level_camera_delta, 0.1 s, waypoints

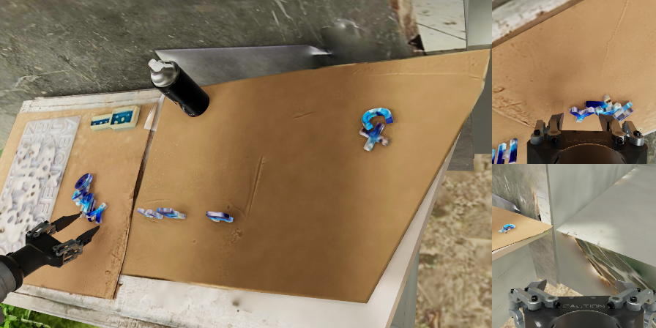R 372 481 46, -26 58 77, 95 -1 32, 101. L -695 671 281, 20 71 67, -82 -26 51, 55. Camera 704, -40 82 42, 90 44 0

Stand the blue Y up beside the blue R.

L501509510500500500501
